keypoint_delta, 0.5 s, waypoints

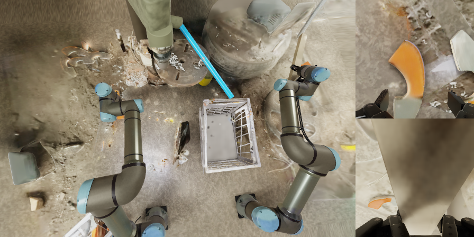R 909 949 579, 28 77 57, -91 2 42, 49. L -336 1048 302, 0 100 0, -74 0 67, 88. Camera 1113, 5 98 21, 100 -6 0

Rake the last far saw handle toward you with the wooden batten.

R519610542457488540529485503 L500500500
